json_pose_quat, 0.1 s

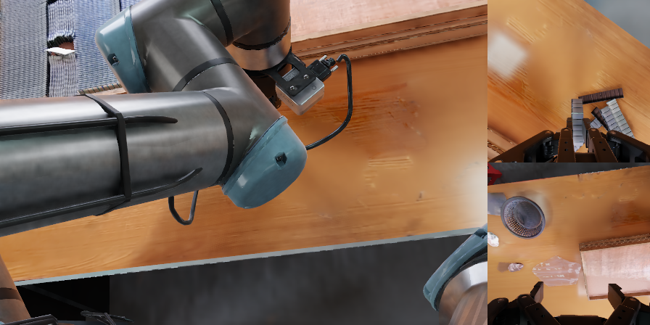R 374 -361 412, 48 1 -88, -2 100 0, 88. L 361 46 56, 0 1 -100, -68 73 1, 17. Camera 7 5 713, 39 10 -91, 4 -100 -9
{"right": {"position": [0.374, -0.361, 0.412], "rotation": [0.247, -0.010, 0.969, 0.001], "gripper": 0.088}, "left": {"position": [0.361, 0.046, 0.056], "rotation": [0.000, 0.367, -0.930, -0.004], "gripper": 0.017}}

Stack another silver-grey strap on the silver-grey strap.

{"left": {"position": [0.361, 0.048, 0.056], "rotation": [0.000, 0.371, -0.929, -0.003], "gripper": 0.008}}
